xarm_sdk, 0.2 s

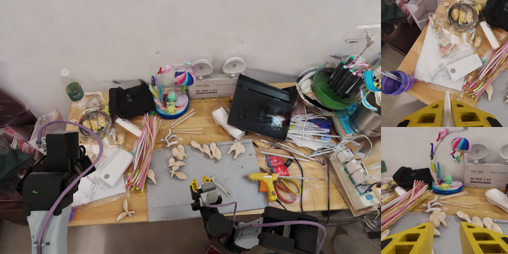R 264 1 151, 98 22 0, 22 -98 0, 24. L 261 349 358, 55 28 -79, 50 -86 4, 6. Camera -49 50 1061, 50 -3 -87, -6 -100 0
right.set_servo_cartesian([264.4, 0.5, 151.0, 167.7, -89.8, 24.9])
right.set_gripper_position(212)
left.set_servo_cartesian([261.2, 349.0, 358.3, 177.1, -37.9, 32.0])
left.set_gripper_position(53)

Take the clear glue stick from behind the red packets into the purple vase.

right.set_servo_cartesian([263.2, -16.9, 152.0, 139.7, -89.2, 52.7])
right.set_gripper_position(217)
left.set_servo_cartesian([241.7, 391.0, 354.9, 180.2, -37.1, 33.9])
left.set_gripper_position(0)
